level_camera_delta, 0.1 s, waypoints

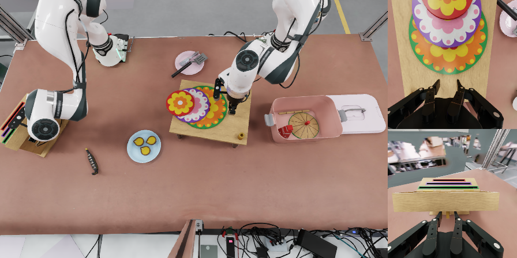R -726 821 313, -68 68 28, 38 0 93, 36. L 158 838 412, 2 100 4, 17 -4 98, 51. Camera 1046, -2 94 34, 100 2 0

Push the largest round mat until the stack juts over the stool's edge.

R500499500500500501499 L502513499495500500499
